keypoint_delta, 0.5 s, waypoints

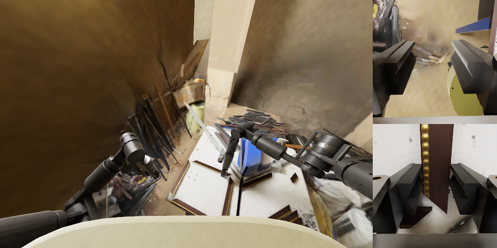R 250 734 452, 0 100 0, 44 0 90, 29. L -194 654 384, 7 99 16, 91 1 -42, 37. Base. Camera 840, 0 60 80, 100 -1 0

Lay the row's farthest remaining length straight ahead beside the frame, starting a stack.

R498492499498501490506501508 L500500500504500498495500502 B500500500
